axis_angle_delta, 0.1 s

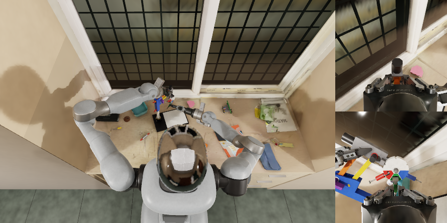R 587 28 139, 44 89 -12, 38 -31 -87, 10. L 642 29 237, 55 -43 -72, -65 -75 -5, 26. Camera -151 26 1309, 50 2 -86, 0 -100 -2

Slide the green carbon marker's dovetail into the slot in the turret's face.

right position: 0.2 0.1 -0.1; rotation: -0.83 0.55 -0.04 0.1; gripper: 0.0
left position: 0.0 0.0 0.0; gripper: 0.0
